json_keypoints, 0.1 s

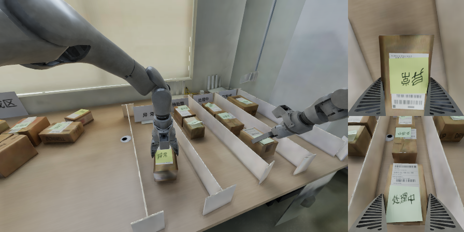R 628 -453 105, 51 16 -84, 30 -95 1, 109. L 549 68 78, 12 0 -99, -9 100 -1, 112. Base. Camera 43 26 595, 86 -1 -51, -1 -100 0
{"right": {"points": [566.1, -471.5, 206.6, 608.1, -391.3, 104.9, 647.1, -513.8, 105.8]}, "left": {"points": [534.8, 67.5, 197.4, 543.1, 133.7, 77.7, 555.5, 2.1, 78.8]}, "base": [0.0, 0.0, 0.000]}

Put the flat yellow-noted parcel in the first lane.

{"right": {"points": [565.7, -471.3, 199.0, 612.8, -407.5, 97.3, 641.4, -497.5, 97.9]}, "left": {"points": [534.7, 67.8, 190.8, 543.2, 130.9, 71.1, 555.1, 5.4, 72.1]}}
